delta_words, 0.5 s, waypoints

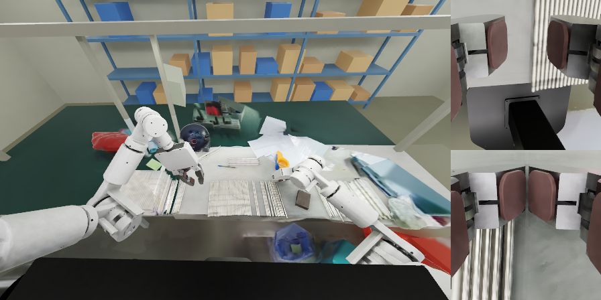R 333 872 553, -2 91 41, 100 0 5, 15. L -165 735 454, 26 97 0, 97 -26 -1, 43. Base. Camera 886, -1 73 69, 100 1 0

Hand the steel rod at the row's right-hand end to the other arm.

R right 2 near 24 cw 1 open 1 L left 2 down 9 near 4 cw 1 open 5 B500500500
